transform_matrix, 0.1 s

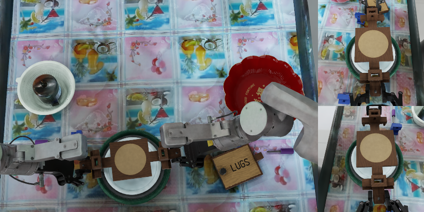R 316 -25 143, -7 61 -79, 99 11 0, 23. L 295 184 146, 6 -61 -79, -99 -11 1, 22. Camera 130 21 1089, 30 -1 -95, -3 -100 0
right matrix: -0.091 0.994 -0.066 0.316 0.785 0.113 0.609 -0.025 0.613 0.003 -0.790 0.143; gripper: 0.023
left matrix: 0.089 -0.994 0.060 0.295 -0.783 -0.108 -0.613 0.184 0.616 0.007 -0.788 0.146; gripper: 0.022

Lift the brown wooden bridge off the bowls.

right matrix: -0.091 0.994 -0.067 0.316 0.785 0.113 0.609 -0.025 0.613 0.003 -0.790 0.143; gripper: 0.041
left matrix: 0.087 -0.994 0.063 0.296 -0.782 -0.107 -0.614 0.183 0.617 0.005 -0.787 0.147; gripper: 0.000
